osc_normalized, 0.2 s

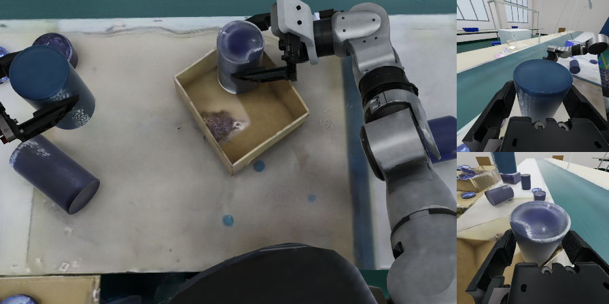R 363 -105 84, 31 90 -30, 94 -33 -2, 64. L 357 120 206, 26 -95 -18, -96 -26 2, 63. Camera 98 9 717, 21 -8 -97, -35 -94 0

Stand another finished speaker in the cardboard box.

[0.000, 0.000, 0.000, 0.000, 0.000, 0.000, -0.18, 0.000, 0.000, 0.000, 0.000, 0.000, 0.000, -0.17]
